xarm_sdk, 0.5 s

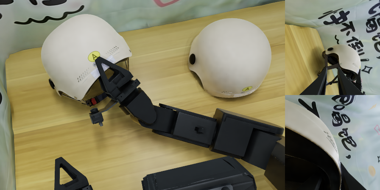R 384 91 205, 70 48 53, -44 -29 85, 22. L 181 216 160, 95 30 -9, 20 -33 92, 18. Camera 120 45 726, 30 -6 -95, -21 -98 0
right.set_servo_cartesian([384.2, 91.0, 204.8, 57.8, 0.4, 124.0])
right.set_gripper_position(190)
left.set_servo_cartesian([181.5, 216.1, 160.2, 95.9, -21.7, 105.5])
left.set_gripper_position(156)

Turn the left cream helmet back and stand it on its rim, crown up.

right.set_servo_cartesian([387.4, 91.3, 199.3, 58.5, 0.4, 124.1])
right.set_gripper_position(0)
left.set_servo_cartesian([181.5, 216.1, 160.3, 95.9, -21.7, 105.5])
left.set_gripper_position(166)
